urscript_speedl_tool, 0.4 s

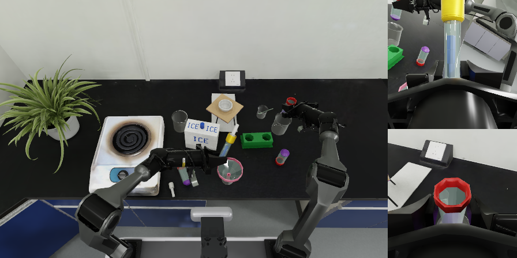R 415 796 683, -28 49 82, 94 -1 33, 38. L 86 731 389, 98 16 12, 19 -46 -87, 22. Camera 998, -1 82 57, 100 2 0

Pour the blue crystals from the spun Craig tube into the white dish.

speedl(in_tool([-0.001, -0.001, 0.001, 0.00, 0.00, 0.01]), a=5) # right
rq_move(255) # right
speedl(in_tool([0.000, 0.001, 0.000, -0.01, 0.00, 0.00]), a=5) # left
rq_move(255) # left
